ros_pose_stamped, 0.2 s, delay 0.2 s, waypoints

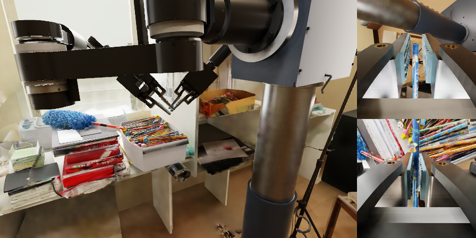R 357 171 298, 37 56 -74, -51 -54 -67, 6. L 287 232 315, -59 -49 -64, 25 65 -72, 13. Camera -302 599 517, 78 -54 -33, -57 -82 0
right_pose: {position: {x: 0.3575, y: 0.1709, z: 0.2978}, orientation: {x: -0.874, y: 0.323, z: -0.081, w: 0.353}}
right_gripper: {position: 0.0057}
left_pose: {position: {x: 0.2874, y: 0.2325, z: 0.3147}, orientation: {x: -0.240, y: -0.874, z: 0.346, w: 0.244}}
left_gripper: {position: 0.0128}

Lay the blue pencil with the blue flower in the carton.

right_pose: {position: {x: 0.3576, y: 0.1710, z: 0.2979}, orientation: {x: -0.874, y: 0.324, z: -0.080, w: 0.353}}
right_gripper: {position: 0.0020}
left_pose: {position: {x: 0.2965, y: 0.2397, z: 0.3234}, orientation: {x: -0.239, y: -0.874, z: 0.346, w: 0.244}}
left_gripper: {position: 0.0133}
